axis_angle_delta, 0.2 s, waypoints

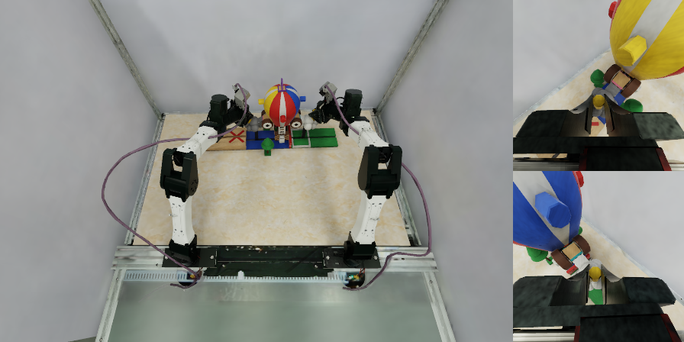R 578 -198 185, 66 68 -30, 72 -69 1, 20. L 571 76 186, 67 -68 -30, -71 -71 2, 20. Camera -156 12 972, 49 4 -87, 1 -100 -4

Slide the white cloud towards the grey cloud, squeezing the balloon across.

right position: -0.1 0.4 0.1; rotation: -0.15 0.88 -0.45 0.5; gripper: 1.3
left position: -0.1 1.8 0.0; rotation: 0.46 -0.40 0.79 2.0; gripper: 1.3
